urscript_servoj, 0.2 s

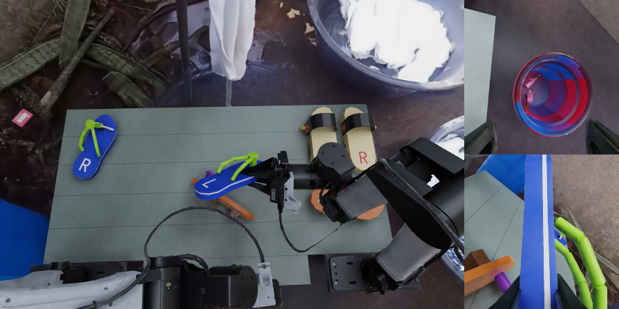R joints 30 111 19 79 -56 -52, 213 -50 236, 5 99 -12, 75 4 66, 20. L joints -89 88 50 -17 20 -16, -50 -40 246, -33 -55 -77, -90 -5 42, 65. Camera 55 3 883, 31 -3 -95, -3 -100 2
servoj([0.5263, 1.9393, 0.3232, 1.3855, -0.9851, -0.9140]) # right
rq_move(203) # right
servoj([-1.5489, 1.5324, 0.8747, -0.2994, 0.3442, -0.2767]) # left
rq_move(86) # left

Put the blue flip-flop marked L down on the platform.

servoj([0.5116, 1.9701, 0.3842, 1.3660, -1.0789, -1.0418]) # right
rq_move(255) # right
servoj([-1.4483, 1.4541, 0.9306, -0.4059, 0.3864, -0.2577]) # left
rq_move(80) # left
